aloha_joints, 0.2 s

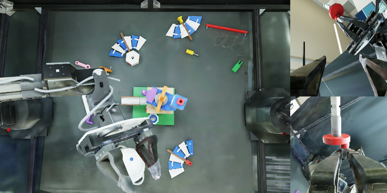R joints 44 -10 28 -124 42 63, -242 -46 383, -19 97 13, 44 -3 90, 7. L joints 11 7 16 70 -80 67, -115 1 377, -85 -47 23, 16 -66 -74, 55. Camera 2 -4 694, 9 2 -100, 1 -100 -2
[0.200, 0.119, 0.275, 1.217, -1.395, 1.178, 0.91, 0.771, -0.172, 0.482, -2.161, 0.738, 1.094, 0.12]

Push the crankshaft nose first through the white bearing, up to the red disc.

[0.157, 0.151, 0.239, 1.173, -1.410, 1.141, 0.92, 0.777, -0.177, 0.470, -2.168, 0.749, 1.098, 0.00]
